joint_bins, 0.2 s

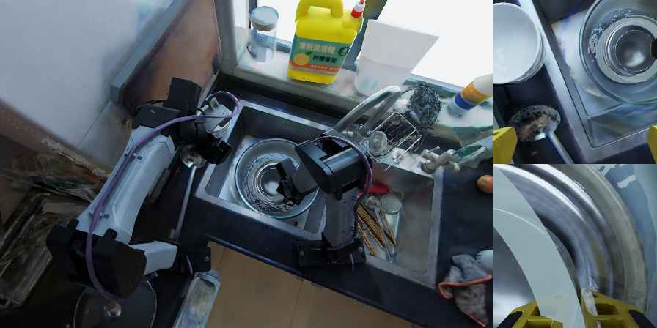R joints 22 121 27 15 7 62, 232 -154 54, 21 -3 -98, -63 -77 -11, 6. L joints -17 84 75 -59 11 26, 306 102 373, 28 -30 -91, -71 -71 1, 94. Camera -6 16 969, 37 -1 -93, -6 -100 -1

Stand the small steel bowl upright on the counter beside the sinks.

128 115 128 114 128 128 1 128 128 128 128 128 128 254
